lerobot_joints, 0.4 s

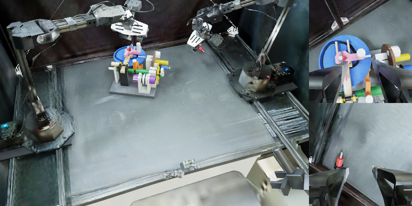R joints -44 -4 35 -20 57 -156, 259 -289 87, 24 -17 -96, -52 81 -28, 44. L joints 21 8 0 24 55 -43, 238 34 214, 47 -33 -82, -58 -82 0, 40. Camera -712 228 864, 64 -19 -74, -29 -96 0
{"right_j1.pos": -44.4, "right_j2.pos": -4.1, "right_j3.pos": 35.5, "right_j4.pos": -19.7, "right_j5.pos": 57.2, "right_j6.pos": -156.2, "right_grip.pos": 73, "left_j1.pos": 21.0, "left_j2.pos": 7.6, "left_j3.pos": 0.0, "left_j4.pos": 23.6, "left_j5.pos": 54.7, "left_j6.pos": -43.4, "left_grip.pos": 66}

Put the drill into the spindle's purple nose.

{"right_j1.pos": -57.7, "right_j2.pos": -2.8, "right_j3.pos": 34.3, "right_j4.pos": -10.1, "right_j5.pos": 52.3, "right_j6.pos": -164.1, "right_grip.pos": 74, "left_j1.pos": 21.0, "left_j2.pos": 7.6, "left_j3.pos": 0.0, "left_j4.pos": 23.6, "left_j5.pos": 54.7, "left_j6.pos": -43.4, "left_grip.pos": 67}
